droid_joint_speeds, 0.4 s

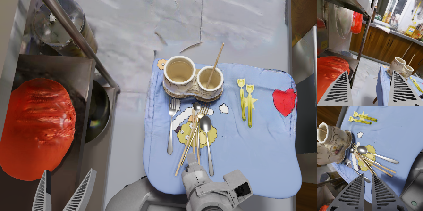R joints 60 -16 -135 -138 -99 55 35, 395 -36 104, 46 14 -88, -77 -42 -47, 19. L joints 126 -17 -9 -163 -16 23 -14, 333 257 230, 92 -1 -38, 11 -95 30, 119. Camera 374 3 857, 22 9 -97, 9 -99 -7

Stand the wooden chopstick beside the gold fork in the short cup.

[0.02, 0.60, 0.03, 0.28, -0.42, 0.06, -0.81, 0.84, 0.00, 0.00, 0.00, 0.00, 0.00, 0.00, 0.00, 0.01]
